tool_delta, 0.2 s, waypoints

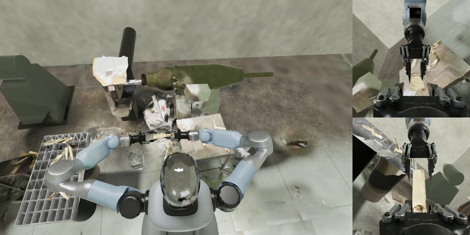R -99 1164 622, -96 24 15, -4 -64 77, 27. L -151 1138 602, 88 34 32, 3 65 -76, 46. Camera 1352, -1 83 55, 100 1 0

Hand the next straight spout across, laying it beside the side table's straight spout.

R491499474498498503473 L496502471501499498500
